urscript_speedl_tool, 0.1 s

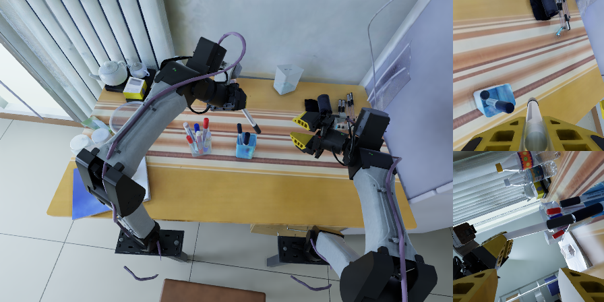R 201 558 373, -78 27 56, 5 93 -37, 45. L 44 539 439, 63 72 28, 77 -54 -35, 12. Camera 826, 1 88 47, 100 -1 0

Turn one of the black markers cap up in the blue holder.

speedl(in_tool([-0.017, -0.003, 0.021, 0.19, -0.05, 0.19]), a=5) # right
rq_move(136) # right
speedl(in_tool([-0.011, -0.043, -0.033, -0.68, -0.02, -0.76]), a=5) # left
rq_move(235) # left
